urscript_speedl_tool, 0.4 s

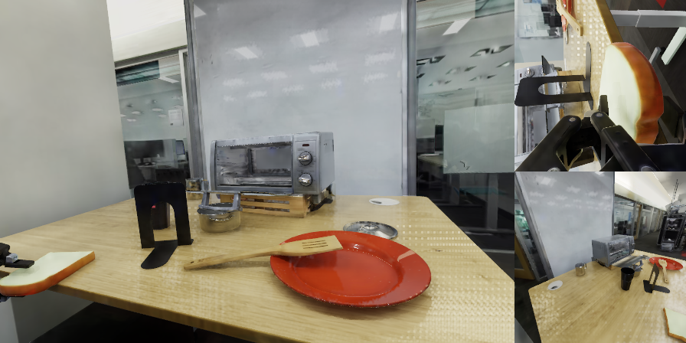R -465 238 456, 94 27 22, -26 96 -7, 54. Camera 246, -1 13 99, 100 7 0

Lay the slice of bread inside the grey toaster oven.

speedl(in_tool([0.000, -0.075, -0.025, 0.01, 0.00, 0.00]), a=5)
rq_move(100)
